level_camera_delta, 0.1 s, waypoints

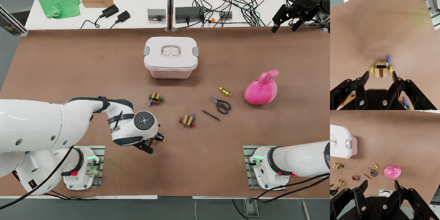R 495 504 521, -2 99 -13, 99 3 11, 84. L -84 847 136, -1 100 0, -90 -1 44, 72. Camera 932, -1 95 32, 100 1 0

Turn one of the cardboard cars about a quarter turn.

L498533496500497498501
